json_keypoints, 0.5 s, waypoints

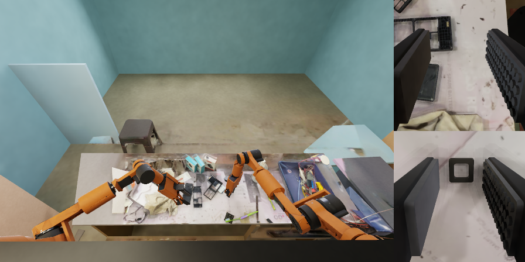R 492 -191 19, -1 0 -100, 73 -69 -1, 28. L 413 46 129, -2 -52 -85, -100 3 0, 37. Base. Camera 54 1 956, 71 0 -71, 0 -100 0
{"right": {"points": [493.4, -190.9, 139.2, 474.8, -174.1, 19.4, 509.6, -207.1, 18.9]}, "left": {"points": [414.8, 109.2, 231.5, 384.0, 47.0, 129.5, 441.2, 45.4, 129.2]}, "base": [0.0, 0.0, 0.000]}

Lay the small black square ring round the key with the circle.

{"right": {"points": [494.9, -190.3, 134.5, 476.2, -173.7, 14.7, 510.7, -206.6, 14.3]}, "left": {"points": [414.8, 109.1, 231.5, 383.1, 47.0, 129.5, 442.3, 45.3, 129.3]}, "base": [0.0, 0.0, -0.002]}
